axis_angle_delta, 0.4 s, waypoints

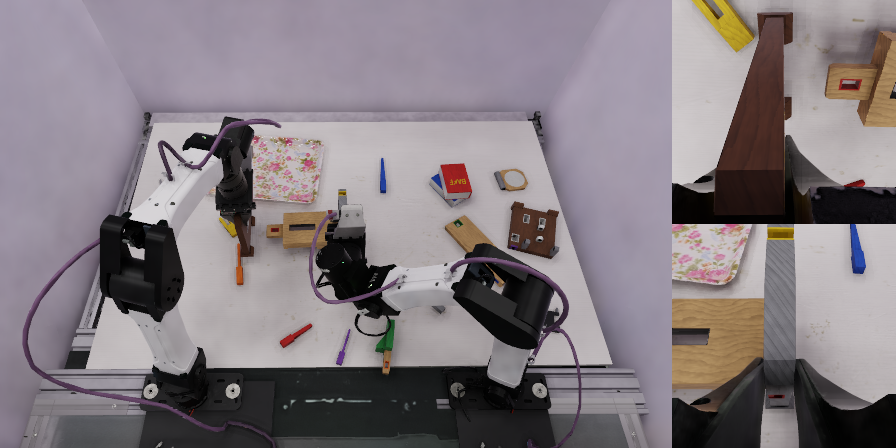R 316 1 100, 97 4 -25, 4 -100 0, 18. L 342 226 121, 24 2 -97, 6 -100 -1, 14. Camera -189 24 952, 53 -1 -85, 0 -100 0

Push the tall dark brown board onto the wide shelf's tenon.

right position: 0.0 0.0 0.0; rotation: 0.23 -0.12 -0.96 0.6; gripper: 0.6
left position: 0.3 -1.9 -1.2; rotation: -0.23 -0.63 -0.74 2.1; gripper: 0.0
